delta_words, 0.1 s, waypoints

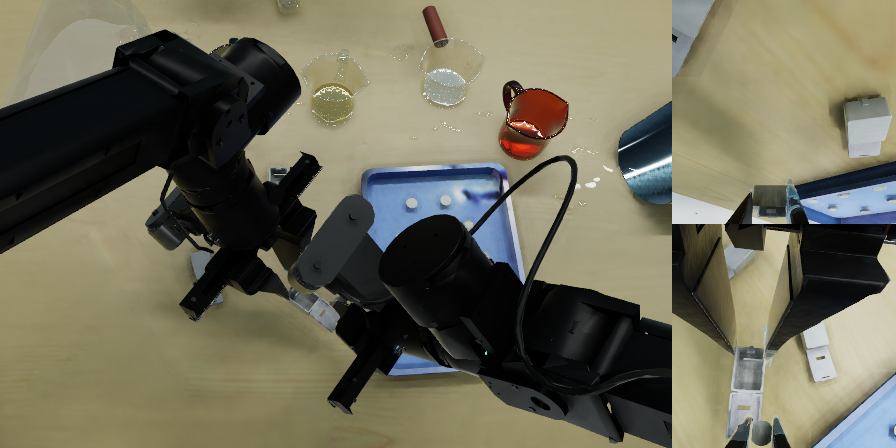R 33 646 207, -53 76 38, 57 -1 82, 9. L -14 665 228, 38 88 -29, 57 2 82, 17. Camera 711, 4 92 40, 100 -4 0

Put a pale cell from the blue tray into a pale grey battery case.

R left 13 up 8 tipaway 1 tipleft 3 close 6 L right 1 up 3 tipright 1 close 15
